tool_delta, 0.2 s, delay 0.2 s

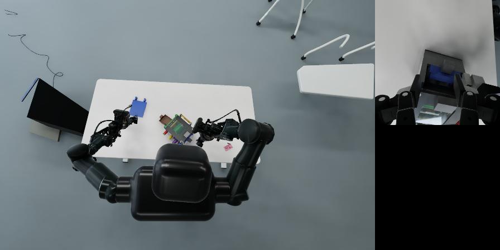R 85 1120 291, -25 96 13, -40 2 -91, 47. L -369 1221 464, 12 79 60, 98 0 -20, 43. Camera 1283, 1 95 31, 100 -1 0

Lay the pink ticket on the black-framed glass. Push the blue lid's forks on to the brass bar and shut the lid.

R554487511494507478501 L500500500500500500501
